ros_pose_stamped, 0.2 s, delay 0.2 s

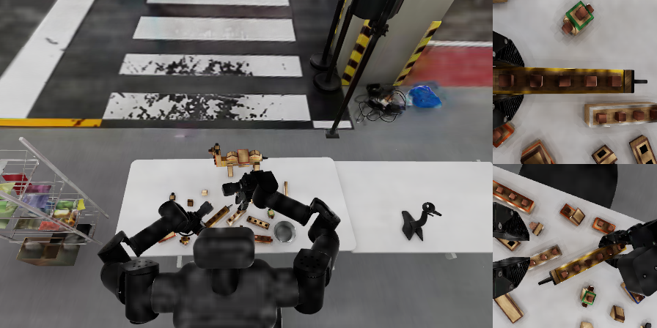R 424 -47 230, -7 26 -96, 96 29 1, 21. L 376 139 49, 20 -25 -95, -75 -66 1, 31. Camera -94 -38 1429, 53 -4 -85, -4 -100 2
right_pose: {position: {x: 0.4239, y: -0.0467, z: 0.2301}, orientation: {x: -0.588, y: -0.797, z: -0.083, w: 0.107}}
right_gripper: {position: 0.0207}
left_pose: {position: {x: 0.3763, y: 0.1394, z: 0.0490}, orientation: {x: 0.899, y: -0.408, z: 0.145, w: 0.072}}
left_gripper: {position: 0.0312}

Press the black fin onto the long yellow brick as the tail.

right_pose: {position: {x: 0.4241, y: -0.0468, z: 0.2310}, orientation: {x: -0.588, y: -0.798, z: -0.082, w: 0.107}}
right_gripper: {position: 0.0212}
left_pose: {position: {x: 0.3803, y: 0.1401, z: 0.0325}, orientation: {x: 0.908, y: -0.394, z: 0.133, w: 0.060}}
left_gripper: {position: 0.0162}
